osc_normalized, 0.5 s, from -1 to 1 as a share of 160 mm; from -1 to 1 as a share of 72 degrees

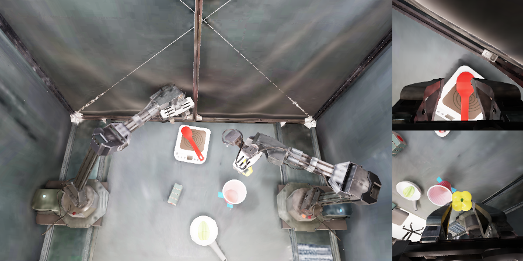R 129 -206 201, -5 1 -100, 71 -71 -4, 42. L 371 78 114, 2 1 -100, 49 -87 1, 43. Camera -208 12 1233, 43 -2 -90, 2 -100 2

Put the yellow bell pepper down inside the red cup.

[-0.439, 0.181, -0.110, 0.086, -0.083, 0.254, 1.00, 0.000, 0.000, 0.000, 0.000, 0.000, 0.000, -0.27]
